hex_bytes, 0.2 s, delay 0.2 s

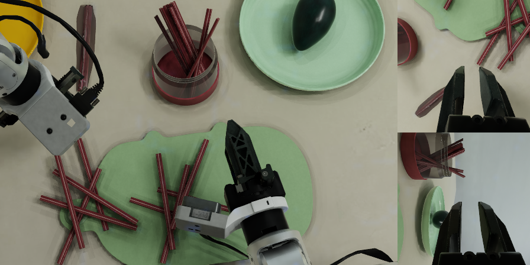R 27 727 278, -29 1 96, -1 -100 1, 18. L -162 747 299, 37 93 -6, -72 24 -65, 17. Camera 833, -2 93 36, 100 2 0

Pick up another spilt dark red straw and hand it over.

7FE805804800800800C538008A28A26F076593CCC0
